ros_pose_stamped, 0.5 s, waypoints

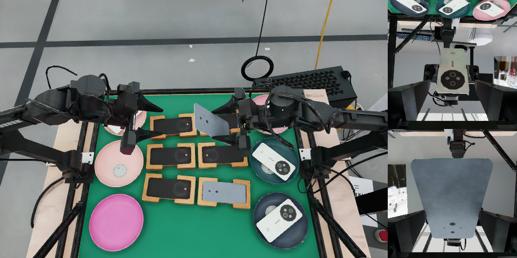R 29 -58 367, 1 97 -25, -100 1 0, 73. L 25 96 402, 2 -91 -42, 100 3 -2, 65. Camera -274 -6 989, 42 1 -91, -1 -100 -2
right_pose: {position: {x: 0.0294, y: -0.0583, z: 0.3669}, orientation: {x: -0.556, y: 0.561, z: 0.432, w: 0.436}}
right_gripper: {position: 0.0733}
left_pose: {position: {x: 0.0248, y: 0.0960, z: 0.4017}, orientation: {x: 0.582, y: 0.608, z: -0.383, w: 0.381}}
left_gripper: {position: 0.0653}

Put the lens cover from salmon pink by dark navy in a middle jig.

right_pose: {position: {x: 0.0293, y: -0.0603, z: 0.3678}, orientation: {x: -0.565, y: 0.568, z: 0.420, w: 0.427}}
right_gripper: {position: 0.0324}
left_pose: {position: {x: 0.0278, y: 0.1242, z: 0.2620}, orientation: {x: 0.774, y: 0.514, z: -0.210, w: 0.305}}
